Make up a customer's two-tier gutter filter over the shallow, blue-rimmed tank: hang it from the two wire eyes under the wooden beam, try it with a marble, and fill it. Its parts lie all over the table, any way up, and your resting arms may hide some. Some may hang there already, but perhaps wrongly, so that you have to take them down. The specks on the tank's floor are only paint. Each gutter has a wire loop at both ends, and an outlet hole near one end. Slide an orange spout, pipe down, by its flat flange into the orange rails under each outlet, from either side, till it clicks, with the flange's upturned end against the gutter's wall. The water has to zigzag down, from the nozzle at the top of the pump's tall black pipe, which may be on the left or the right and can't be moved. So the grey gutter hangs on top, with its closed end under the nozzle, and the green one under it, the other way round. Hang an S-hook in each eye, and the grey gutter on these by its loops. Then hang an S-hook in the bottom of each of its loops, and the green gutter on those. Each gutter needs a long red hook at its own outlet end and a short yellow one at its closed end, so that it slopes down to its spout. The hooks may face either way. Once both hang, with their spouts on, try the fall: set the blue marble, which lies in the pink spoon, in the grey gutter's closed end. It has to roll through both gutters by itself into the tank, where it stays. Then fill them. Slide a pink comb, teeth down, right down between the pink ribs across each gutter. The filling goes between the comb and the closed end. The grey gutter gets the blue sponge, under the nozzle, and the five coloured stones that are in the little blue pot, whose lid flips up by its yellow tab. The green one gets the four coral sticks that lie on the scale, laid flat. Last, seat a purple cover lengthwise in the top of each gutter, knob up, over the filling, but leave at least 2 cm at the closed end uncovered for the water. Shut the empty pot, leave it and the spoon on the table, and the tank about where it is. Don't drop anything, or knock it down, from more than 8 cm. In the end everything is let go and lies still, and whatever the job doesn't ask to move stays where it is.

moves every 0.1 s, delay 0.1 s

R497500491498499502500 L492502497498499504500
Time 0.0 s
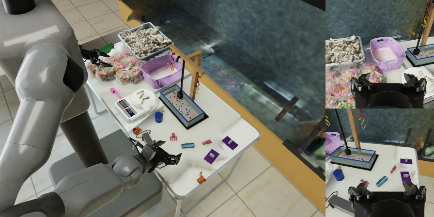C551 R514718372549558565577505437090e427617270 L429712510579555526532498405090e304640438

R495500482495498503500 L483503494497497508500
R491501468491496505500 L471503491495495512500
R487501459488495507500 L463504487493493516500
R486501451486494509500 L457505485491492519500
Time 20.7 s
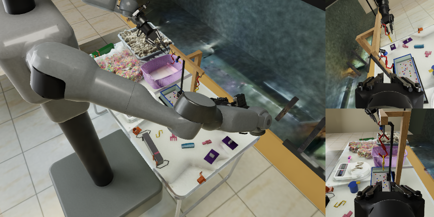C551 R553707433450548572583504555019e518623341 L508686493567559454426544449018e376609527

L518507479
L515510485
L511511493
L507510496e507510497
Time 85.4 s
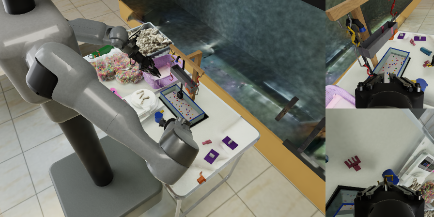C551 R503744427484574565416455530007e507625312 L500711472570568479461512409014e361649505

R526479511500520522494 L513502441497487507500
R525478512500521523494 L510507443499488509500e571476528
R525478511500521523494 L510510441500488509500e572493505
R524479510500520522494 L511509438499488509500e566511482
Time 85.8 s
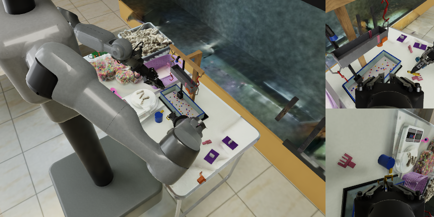C551 R512736431479568570448432551007e507625312 L505712451567574490481504402014e379650506

R523480509499520522494 L511507444498489508500
R522481509499520523494 L512507452498489507500
R522480510500520524494 L509508459498490506500e534519463
R523480509500520523494 L507506466499492505500e531510471
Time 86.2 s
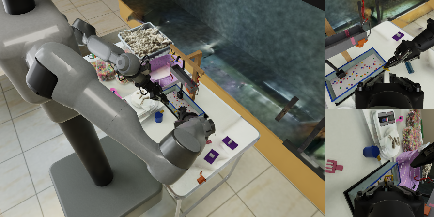C551 R521728435478562575491422562007e507625312 L510715429559581498497499400014e400657494

R521480510500520523494e505493503 L505505479500494503500
R521480510499520523494e505492503 L504504483500496502500
R521480508499518522494 L500505493500498502500e516492501
R521479509500518521494 L499503497e516484511
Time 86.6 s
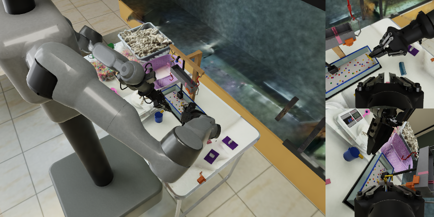C551 R529721438481556581536428559007e508623313 L512716420556583501505498400014e409660486

R519482508500515517494 L501500505
R516484507500513514494 L499502503
R512487506500509510494 L498502502e511485511
R508489504500506507494 L498502502e515480514
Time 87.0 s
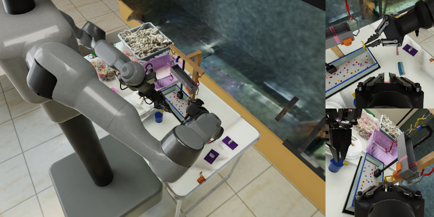C551 R536716440485553584563440549007e508622312 L513716419556583501505498400014e413656488

R506492503500504503494 L500501504
R503495502 L498502502
R501496502 L498502501
R501496502 L498502502
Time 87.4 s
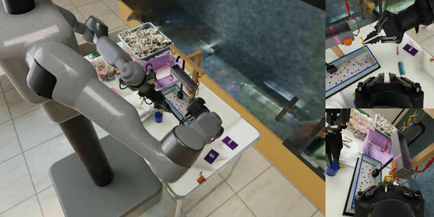C551 R537715441486552584568444547007e508622312 L513716419556583501505498400014e417652491

R501496502 L498502502
R502496501 L499501502
R502497501
R502497501 L499501501
R502496501 L498501501
R502496501 L498501501
R502497501 L499501501
R502497502
R501496502
R501496502
R501496502 L499501501
R502497502
R502497502
R501496502
R501496502
R501496502
R501497502
R501496502
R501496502
R501497502
R502497502
R502497501
R505496506501500501494
R507494510502501501494
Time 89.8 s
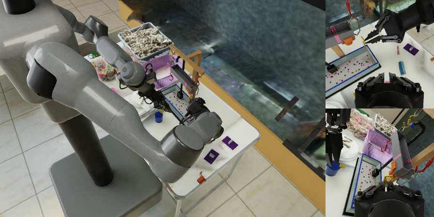C551 R537715441486552584568444546007e508622312 L513716420556583502505499400014e417652491

R509493513
R508493513502501501494
R508494511
R507495509
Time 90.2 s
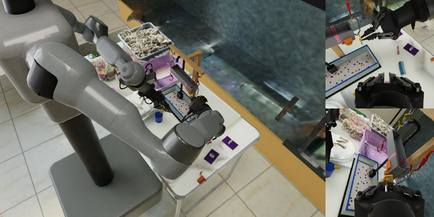C551 R540714444486551585570444545007e509623315 L513716420556583502505499400014e417652491

R507498507
R506499506
R505501505
R504501506
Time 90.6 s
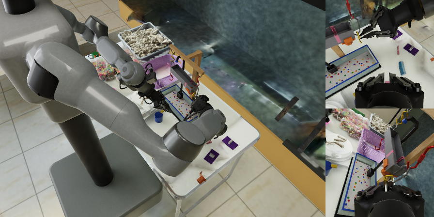C551 R542715446486551585570444544007e510624317 L513716420556583502505499400014e417652491

R504503505
R503503505
R502504504
R501505503
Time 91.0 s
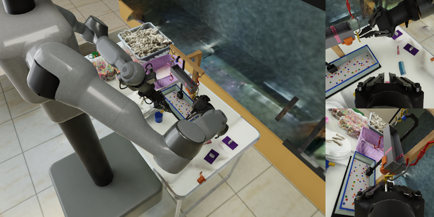C551 R544717447487550585570444544007e510626319 L513716420556583502505499400014e417652491

R500503502
hold
hold
hold
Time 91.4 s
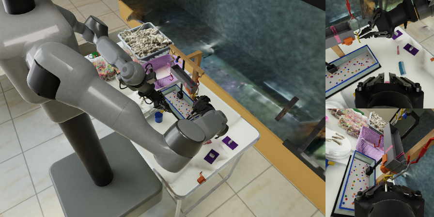C551 R544718448487550585570444544007e510627320 L513716420556583502505499400014e417652491

R500499501500500500514
R500499501500500500506
hold
hold
hold
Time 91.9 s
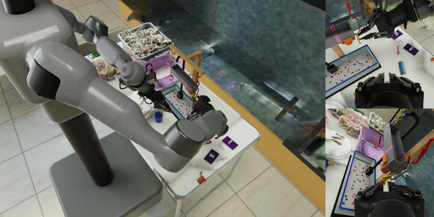C551 R544718448487550585570444544013e510627320 L513716420556583502505499400014e417652492

hold
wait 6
R504498492 L493502508500499500540
R507496484 L487503517500497500540
R509492476 L476507530500496501531
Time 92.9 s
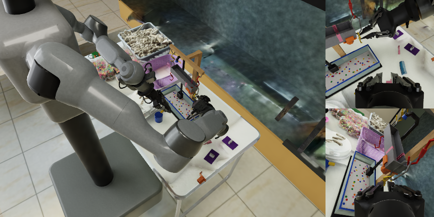C551 R544717447486550585570444544013e510626319 L511716422556583502506499400034e414651494

R509489473 L470508536499495501512e473487530
R507488477 L466509543499494501500e467484533
R506490481 L466507543500495500500
R504494490 L465507544500495500500
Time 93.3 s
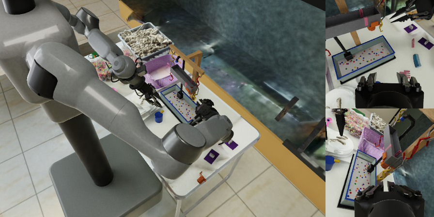C551 R547714438486550585570444544013e509623314 L499720438554584506514498401055e402647504

R503497496 L463509542499494501500
R501498499 L464509543499494501500
L464509543500494501500
L464509544500494501500
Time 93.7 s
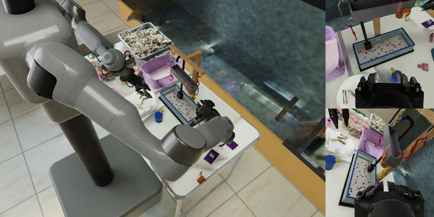C551 R547713436486551585570444544013e509621313 L485723457553584510522498402055e384640513

L464509543499495501500e451485509
L464509545500494501500e450484506
Re497505498 L464509545500493501500
Re497506498 L466508544500494501500
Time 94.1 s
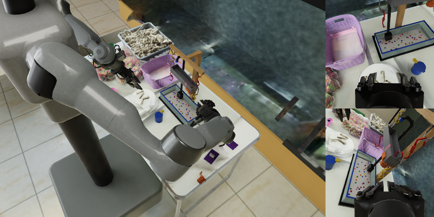C551 R548712436486550585570444544013e509622313 L471727475551585514530498405055e366633517

R499502499 L465509546500494501500
R498504498 L465509546500494500500
R499503499 L464510548500493501500e465478498
R499503499 L463511548500493502500e468479496
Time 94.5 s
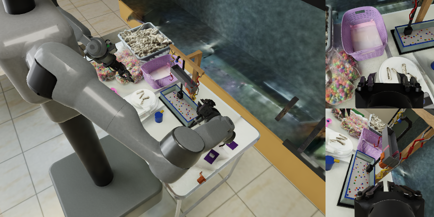C551 R548712436487550586570444544013e508623312 L457730493550585518537497407055e351622519

R499502499 L465510549500493501500
R499502499 L465510550501494501500
R499502499 L463510550501494501500
R500502499 L463510549501493501500
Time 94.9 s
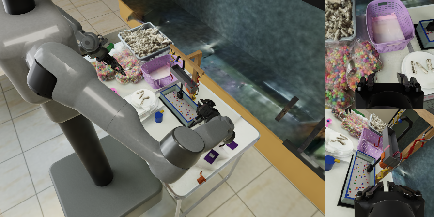C551 R548712436486550586570444544013e508623312 L443733511547586521545497411055e341613518

R500502499 L462511549500493502500
L462512549500494502500
L462511551501493501500
L461511550501493501500
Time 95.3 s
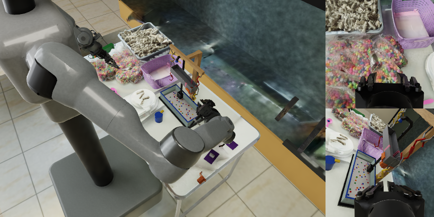C551 R547712436486550585570444544013e508623312 L429737530544586525553497415055e335606517

Re497505499 L461511549500494502500
Re497506499 L461510551501493502500
L461510552501493502500
L460511550500493502500
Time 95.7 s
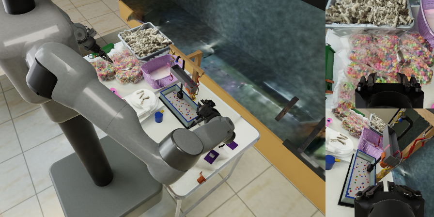C551 R548712436487550585570444544013e507624311 L415740548541587528560497420055e333603516

L460510551501493502500
L460510551501493502500e497507497
L461510550501494501500e498511497
L463509549501494501500
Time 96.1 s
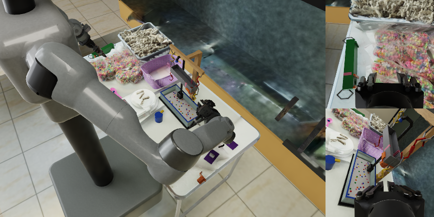C551 R548713436486550585570444544013e507624311 L401744567538587531566498425055e333604516

L463509547501493501500
L470508540501494501500
L474507533500496501500
L482505524500497501500
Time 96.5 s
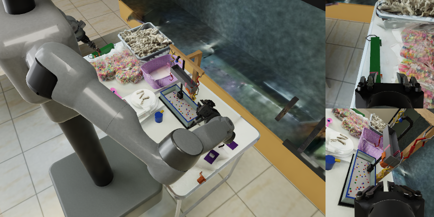C551 R547713436486550585570444544013e507624311 L388747583534588533572499430055e334608515

L487502521501497501500
L495501511
Re498504499 L499501505
Re498504499
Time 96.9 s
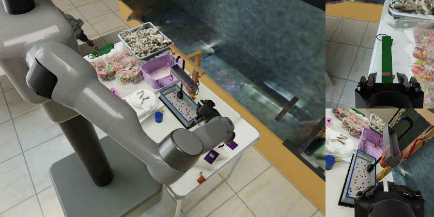C551 R547713436486550585570444544013e507624311 L383748589532588535574500432055e335611515

L502501500
hold
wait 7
L507503506
L513507512501500499500
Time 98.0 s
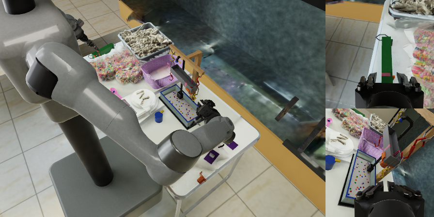C551 R547713436486550585570444544013e506625311 L384749589532588535574500432055e336612515

L518512515
L514516515
L511517514
L507517513
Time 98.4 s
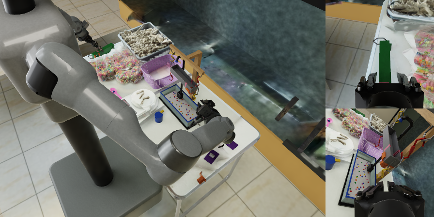C551 R547713436486550585570444544013e506625311 L390754594534587535573499432055e341620516

L504517512
L504517510
L502513508
L501509507
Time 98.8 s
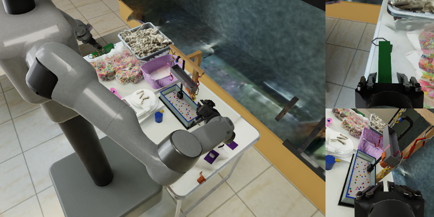C551 R547713436486550585570444544013e506625311 L394761597534587535573499432055e348629515

L499504505500499500460
L499502502500500500460
L498500500500500500460
L499500500500500500469
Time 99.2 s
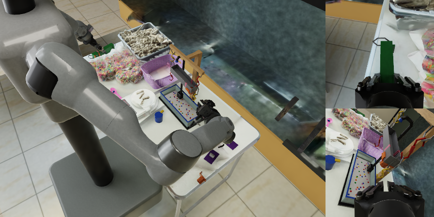C551 R547713436486550585570444544013e506625311 L394763599534587535574499432032e351632514

L500500500500500500469
L499500500500500500469
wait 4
R496502490500503502527 L499489499
R493503481501507504527 L498479499
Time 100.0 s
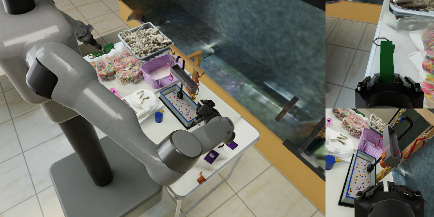C551 R547713436487550586570444544016e506624310 L394763599534587535574499432032e350630515

R487507463501513506520 L502466495499500500490
R483511450501517508506 L508461487497500499490
R477515441501519510500 L521461472494500496490
R476516438501519511500 L528463462492500493490
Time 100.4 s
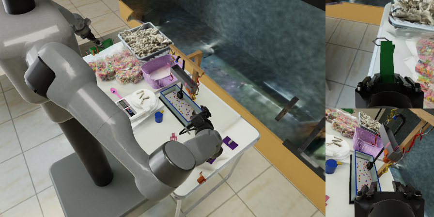C551 R544714423500546589582449526039e500619300 L394749596533588534575497434032e342619516

R475515438501519511500 L534469453492500493490
R476515439501519511500 L532474452492500494490
R478517441501520511500 L535482448493500495490
R480521441501521511500 L534486449495500496490
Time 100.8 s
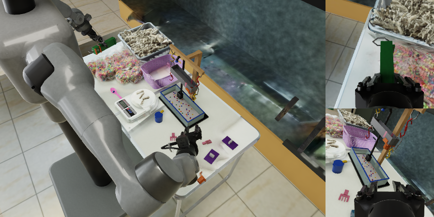C551 R537718403516544588591460503040e494611290 L404739582540588526575485436032e335607516

R483526443501521512500 L536489446495500495490
R485530444501522512500 L535490446495500495490
R491533447502522512500 L533490447495500496490
R493538450502522512500 L534489447495500496490
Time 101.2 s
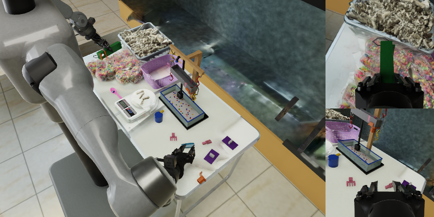C551 R533728378539546580592476469040e491609286 L418734560545587521575476439032e332602515

R498541453502522512500 L534489448495500496490
R499543456502522512500 L534489447495501496490
R501542459502521511500 L534489447495500496490
R500540462502520510500 L535490446495500496490e499513497
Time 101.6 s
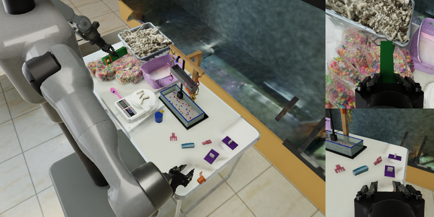C551 R534744359555551566580492440040e489616287 L430730541549586516575468442032e332603515

R500534468502517508500e484522497 L535490446495500496490e500517497
R500528473502514507500 L534490447495500495490
R500520479501511505500 L534491447495500496490
R501513486501508503500 L533492447495500496490
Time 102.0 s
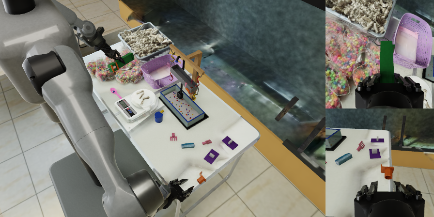C551 R534757346562556554565502424040e485624287 L443727521553584512574461445032e333609515

R501506494501504502500 L536492446495500496490
R500502498 L535493448496500496490
Re491501494 L535494447496500496490
Re489502493 L533496447497501497490e512542488
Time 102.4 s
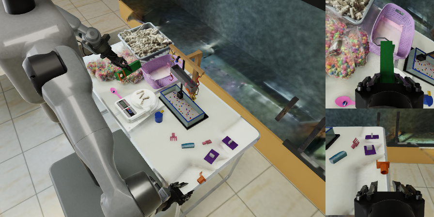C551 R534759344563558552561504421040e483626287 L456726501556582508573455448032e337620513

R499500498 L534497447497501497490e514546484
R498501498 L534497448496500496490
L533498449497499497490
L532499448497500497490
